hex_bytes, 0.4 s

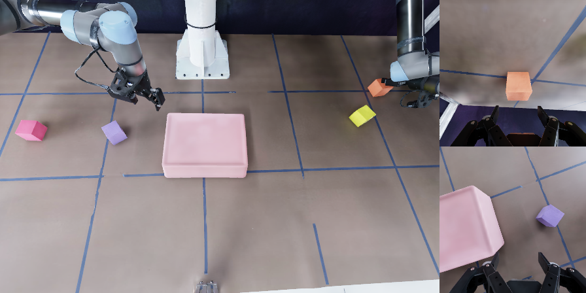R -237 666 466, -1 100 -7, -95 1 31, 88. L 818 717 688, -15 67 73, -98 0 -21, 88. Camera 807, 4 91 42, 100 -5 0

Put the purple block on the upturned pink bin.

B1BAF19DD7CB7A1C4800B8008008007FB7FD7FB011
